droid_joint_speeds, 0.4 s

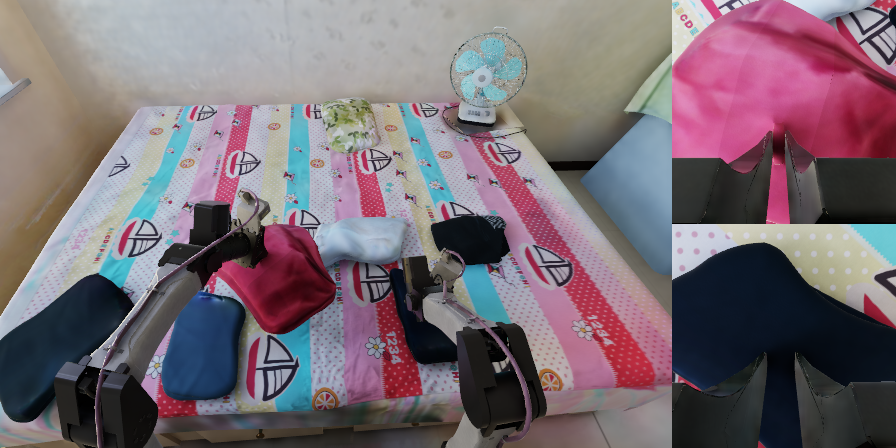R joints 4 100 58 -15 35 40, 395 -328 63, 49 -54 -69, -73 -68 1, 22. L joints -14 102 96 -31 18 12, 467 115 242, 66 -48 -58, -58 -81 2, 10. Camera -58 -37 894, 68 -4 -73, -7 -100 -1

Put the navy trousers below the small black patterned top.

[0.01, -0.02, 0.04, -0.01, 0.04, -0.01, 1.00, 0.27, 0.63, 0.90, -0.24, -0.55, -0.34, 1.00]
